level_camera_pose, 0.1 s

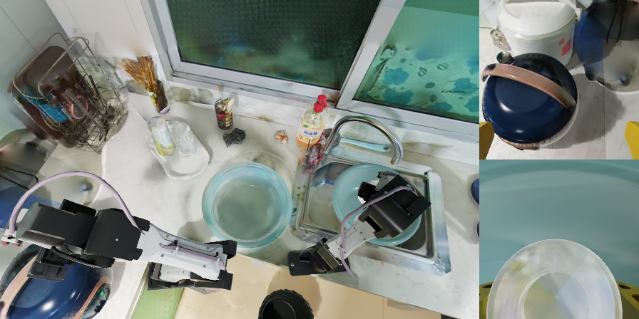R 515 983 410, 29 69 66, 93 -3 -38, 66. L -400 577 131, -80 60 11, 13 0 99, 94. Camera 972, -1 87 49, 100 1 0
R629746352529569566593497462066 L400644283420560511513500599094

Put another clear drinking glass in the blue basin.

R628748353524569568594501465025
